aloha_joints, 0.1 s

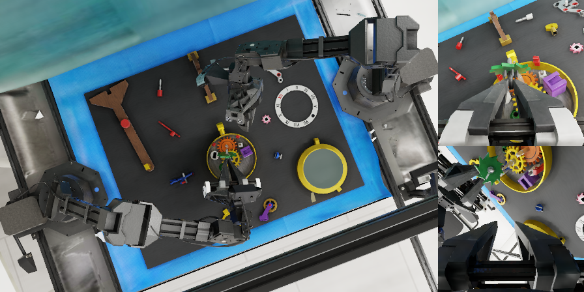R joints -22 10 14 44 77 6, 11 -74 178, -65 19 -74, 51 -61 -61, 18. L joints -32 42 -8 62 94 -113, -67 7 102, 92 -18 -35, -28 -93 -25, 5. Camera -108 43 1361, 7 -2 -100, -35 -94 0
[-0.553, 0.733, -0.142, 1.078, 1.635, -1.974, 0.09, -0.391, 0.167, 0.237, 0.765, 1.339, 0.102, 0.32]

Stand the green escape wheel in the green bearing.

[-0.521, 0.892, -0.323, 1.396, 1.747, -2.069, 0.00, -0.393, 0.144, 0.245, 0.782, 1.348, 0.095, 0.31]
